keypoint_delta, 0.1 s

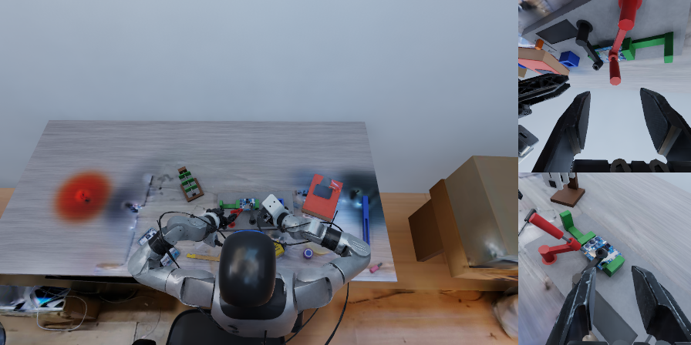R -4 939 397, -59 51 62, 69 -7 72, 32. L -121 916 366, 43 70 57, -87 16 47, 46. Camera 1049, -2 87 50, 100 2 0

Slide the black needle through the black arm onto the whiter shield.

R500500500497500497503500503 L499477505580485467544454475
